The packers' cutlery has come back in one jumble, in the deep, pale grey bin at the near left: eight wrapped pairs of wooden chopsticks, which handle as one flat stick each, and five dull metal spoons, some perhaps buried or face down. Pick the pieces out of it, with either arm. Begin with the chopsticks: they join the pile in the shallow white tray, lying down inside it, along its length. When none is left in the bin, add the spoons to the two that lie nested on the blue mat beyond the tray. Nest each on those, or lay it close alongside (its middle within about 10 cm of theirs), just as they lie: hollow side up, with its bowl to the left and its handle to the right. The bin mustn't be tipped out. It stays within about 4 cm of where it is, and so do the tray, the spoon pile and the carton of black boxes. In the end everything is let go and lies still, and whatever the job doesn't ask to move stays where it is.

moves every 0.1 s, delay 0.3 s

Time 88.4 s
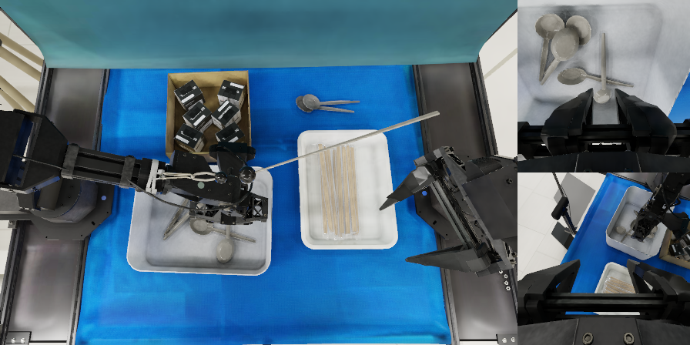C574 R544616264433570473462499593070 L478689277490599498599510497030

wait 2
L500511500501500499500
L499522500
L497534499
L495542499500500500500
L496539499
L497533499
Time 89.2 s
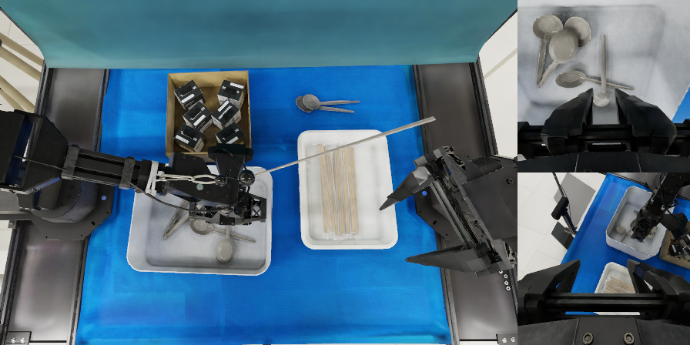C574 R544616264433570473462499593070 L477693277491600499600509497030

L497528499
L495527498
L497518499
L497512499
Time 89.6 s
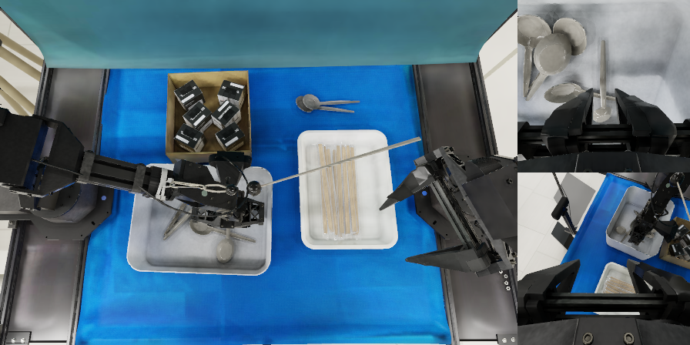C574 R544616264433570473462499593070 L477703277492600499600508497030

L497508500500500502470
L497506499500501501470
L497507499500501502484
L497506499500501501493
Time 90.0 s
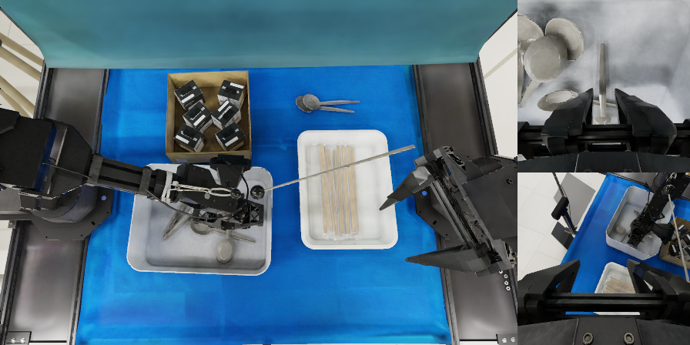C574 R544616264433570473462499593070 L477708277492600499600508497030

L498505499500500501493
L498506500500500501493
L497506500
L497506500
R493503506501501509500 L498495500
R486505513502501518500 L498484500
R478509523506502530494 L498464499
R471512531508504536494 L502446499
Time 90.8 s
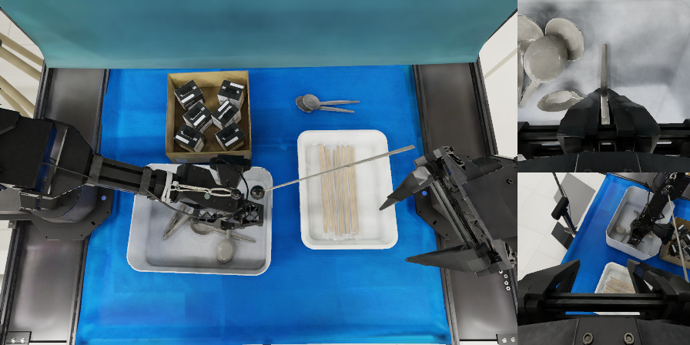C574 R544616264433570473462499593070 L477708277492600499600508497008

R469514534512505537491 L505429499
R469515535515507536494 L506420499
R470515535518508533493 L510421503504496491493
R470515532520508530495 L514425508508491484493
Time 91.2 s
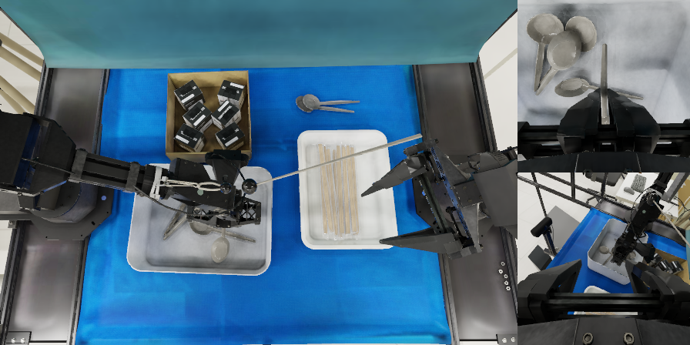C574 R536619271412542478467479592063 L474697277489599499599511497008

R470517533520511527492 L521434513511485469493
R471518536518513525494 L525440516513481458493
R472517537519514524492 L527445519510480452493
R473517535521514524495 L527450520506482452493
